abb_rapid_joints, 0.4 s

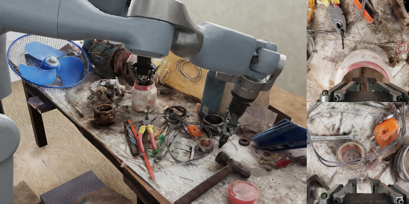R joints -163 -52 105 32 13 46 -72, 559 -408 13, -14 19 -97, 80 60 0, 22. L joints -30 -90 84 -60 -11 -1 69, 525 -75 55, 0 0 -100, -51 86 0, 11. Camera -109 -893 627, 55 66 -51, 77 -64 0
T_ROB_R: MoveAbsJ [-163.1,-52.4,105.0,32.2,12.6,46.5,-71.8], vmax, fine, tool0;
T_ROB_R: g_MoveTo 22.1;
T_ROB_L: MoveAbsJ [-29.6,-90.0,84.3,-59.5,-10.7,-0.8,68.7], vmax, fine, tool0;
T_ROB_L: g_MoveTo 10.8;

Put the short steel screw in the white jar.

T_ROB_R: MoveAbsJ [-162.9,-52.4,103.4,32.3,13.2,46.6,-70.7], vmax, fine, tool0;
T_ROB_R: g_MoveTo 0.0;
T_ROB_L: g_MoveTo 10.1;
